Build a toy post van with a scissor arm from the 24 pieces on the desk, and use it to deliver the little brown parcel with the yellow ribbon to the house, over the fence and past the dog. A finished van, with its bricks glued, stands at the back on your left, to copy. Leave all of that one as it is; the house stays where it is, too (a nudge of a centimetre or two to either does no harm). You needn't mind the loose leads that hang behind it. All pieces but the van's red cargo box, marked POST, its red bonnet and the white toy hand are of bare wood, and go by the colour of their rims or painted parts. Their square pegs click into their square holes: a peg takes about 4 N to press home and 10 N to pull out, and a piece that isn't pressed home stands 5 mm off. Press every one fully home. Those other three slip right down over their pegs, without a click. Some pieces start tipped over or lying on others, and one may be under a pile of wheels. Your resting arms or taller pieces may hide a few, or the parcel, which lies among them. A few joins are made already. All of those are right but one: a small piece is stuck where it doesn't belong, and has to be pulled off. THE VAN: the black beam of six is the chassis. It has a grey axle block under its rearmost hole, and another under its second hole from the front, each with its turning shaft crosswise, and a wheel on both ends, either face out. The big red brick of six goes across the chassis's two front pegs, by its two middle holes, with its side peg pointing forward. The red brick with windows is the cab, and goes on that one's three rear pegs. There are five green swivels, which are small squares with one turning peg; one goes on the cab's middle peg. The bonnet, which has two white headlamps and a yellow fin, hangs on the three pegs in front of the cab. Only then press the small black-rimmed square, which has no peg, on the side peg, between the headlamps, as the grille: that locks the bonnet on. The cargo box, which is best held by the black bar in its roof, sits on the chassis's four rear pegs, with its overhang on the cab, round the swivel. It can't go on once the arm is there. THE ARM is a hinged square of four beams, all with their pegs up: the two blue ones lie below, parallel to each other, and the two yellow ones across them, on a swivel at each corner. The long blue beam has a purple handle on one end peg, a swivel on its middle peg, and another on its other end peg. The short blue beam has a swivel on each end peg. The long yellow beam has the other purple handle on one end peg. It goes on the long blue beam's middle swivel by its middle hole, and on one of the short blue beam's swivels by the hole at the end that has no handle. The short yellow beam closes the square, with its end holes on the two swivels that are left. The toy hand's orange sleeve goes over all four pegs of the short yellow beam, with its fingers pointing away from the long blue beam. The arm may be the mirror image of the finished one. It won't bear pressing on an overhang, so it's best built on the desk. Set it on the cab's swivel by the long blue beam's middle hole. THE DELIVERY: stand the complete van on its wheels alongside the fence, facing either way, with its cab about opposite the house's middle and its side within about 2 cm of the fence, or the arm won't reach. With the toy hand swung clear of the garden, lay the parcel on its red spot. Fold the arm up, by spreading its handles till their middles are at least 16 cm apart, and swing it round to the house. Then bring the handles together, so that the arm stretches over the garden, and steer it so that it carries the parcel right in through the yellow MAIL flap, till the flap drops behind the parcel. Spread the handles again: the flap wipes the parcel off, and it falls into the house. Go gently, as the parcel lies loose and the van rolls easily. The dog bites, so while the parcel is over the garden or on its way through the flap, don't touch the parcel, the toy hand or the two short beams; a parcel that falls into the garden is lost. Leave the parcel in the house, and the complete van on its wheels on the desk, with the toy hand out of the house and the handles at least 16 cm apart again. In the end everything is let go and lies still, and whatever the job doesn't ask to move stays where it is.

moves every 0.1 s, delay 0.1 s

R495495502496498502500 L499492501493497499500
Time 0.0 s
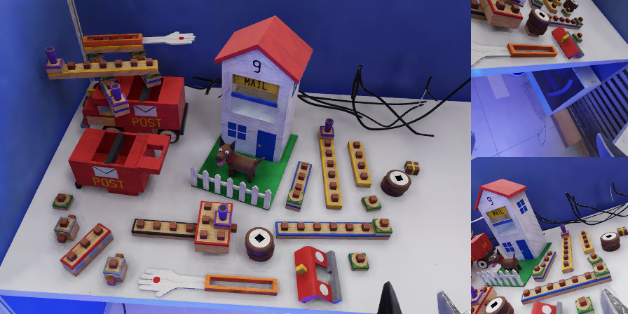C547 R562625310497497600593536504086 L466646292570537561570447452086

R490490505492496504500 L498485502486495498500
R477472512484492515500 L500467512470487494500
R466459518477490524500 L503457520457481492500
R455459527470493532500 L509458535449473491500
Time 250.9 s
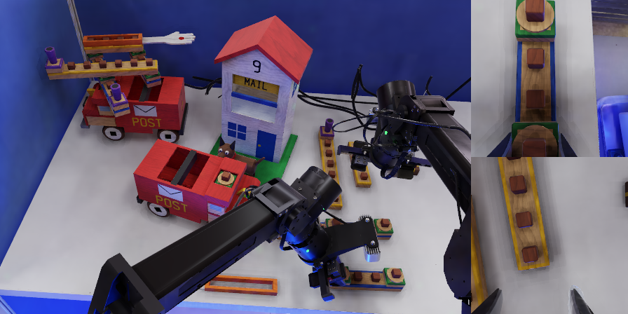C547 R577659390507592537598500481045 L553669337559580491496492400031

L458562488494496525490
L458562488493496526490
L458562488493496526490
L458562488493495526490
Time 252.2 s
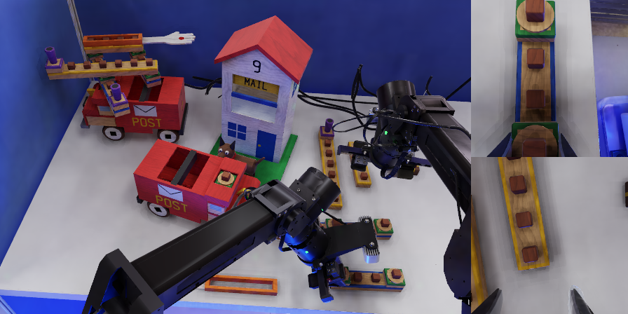C547 R577659390507592537598500481045 L553669337560579492495493400031

L499501499499499500490
L502496501500499499490
L502497502503498500490
L501498502505497500490
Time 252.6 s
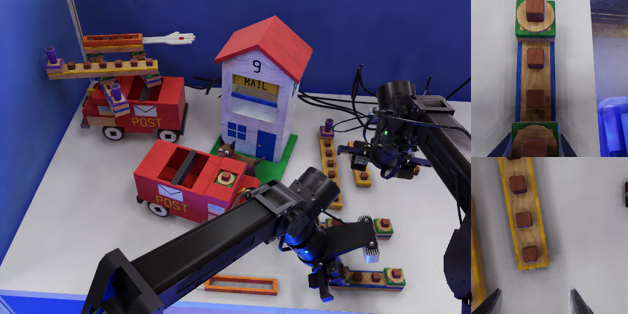C547 R577659390507592537598500481045 L553669337561579492495493400031

L501498503507496501490
L501498504507496501490
L501498504505497501490
L500498503503497501490
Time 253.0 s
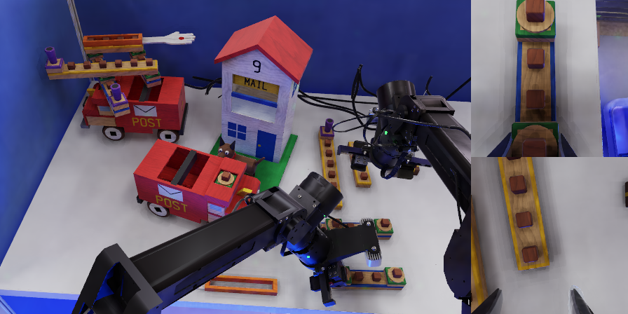C547 R577659390507592537598500481045 L553669337560580498498500400031

L499498503
L499498503
L499499502
L499499502
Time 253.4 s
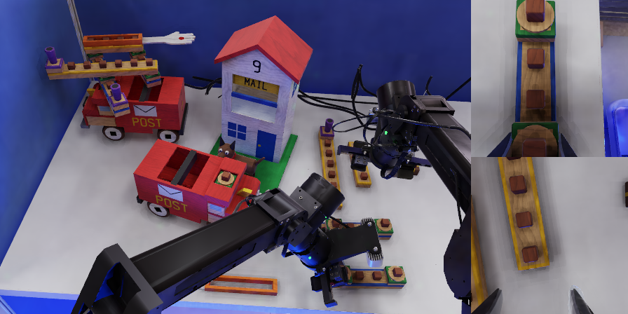C547 R577659390507592537598500481045 L554669337560580500499501400031

L499499502
L499499502
hold
hold
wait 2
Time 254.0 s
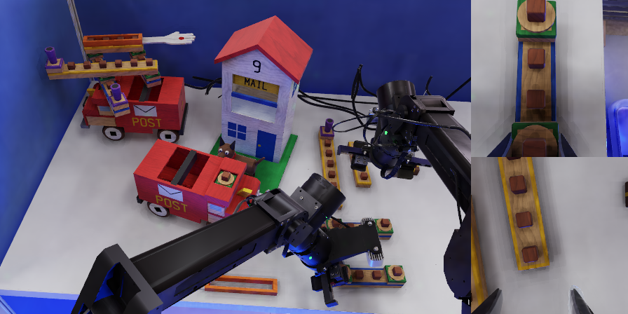C547 R577659390507592537598500481045 L554669337560580501500501400031

hold
L499500500500500500515
L499499500499500500515
L500500499499501500513
L501499498
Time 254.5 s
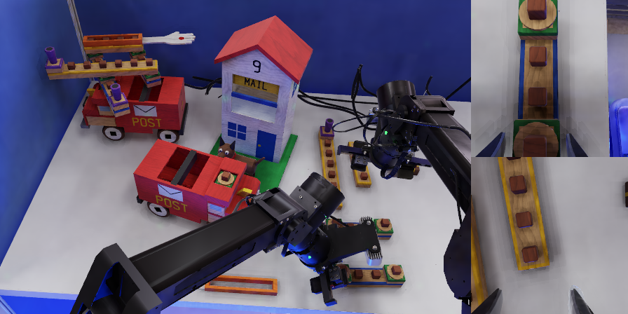C547 R577659390507592537598500481045 L553669338559581502501502400043

L502502497
L502503496
L501502497
R493500499500499500500 L496496498
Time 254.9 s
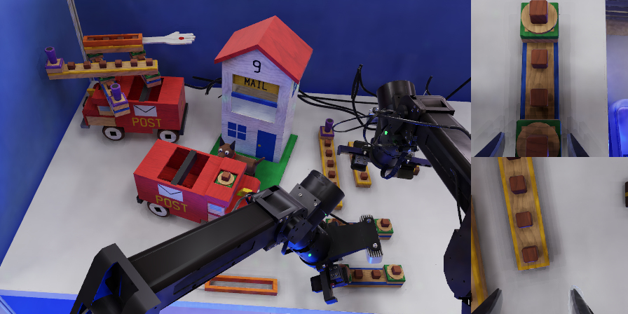C547 R577659390507592537598500481045 L553668338560580501500501400044

R486500499500498500500 L491490498
R470500497500494500500 L481478502501498500500
R456498495500491500500 L475465508502496499500
R456499495501491500500 L464458517503491499500
